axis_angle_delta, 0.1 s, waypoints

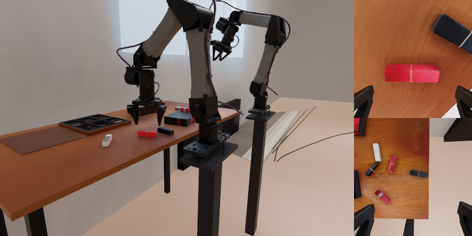R 277 -356 307, 45 0 -89, -1 -100 0, 90. L 277 282 59, 0 0 -100, -93 -38 0, 89. Camera -290 914 287, 54 -80 -24, -83 -56 0

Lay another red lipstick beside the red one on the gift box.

right position: 0.0 0.0 0.0
left position: 0.1 0.1 0.0; rotation: -0.50 -0.84 0.18 0.4; gripper: 8.9
